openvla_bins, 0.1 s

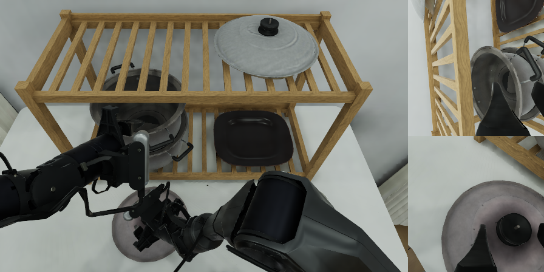R -143 212 699, -54 9 84, 63 -61 48, 66. L -129 -2 526, 37 -33 87, -7 92 37, 41. Camera 742, 1 -61 -79

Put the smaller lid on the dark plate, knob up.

127 128 130 128 128 128 167 128 128 128 128 128 128 107
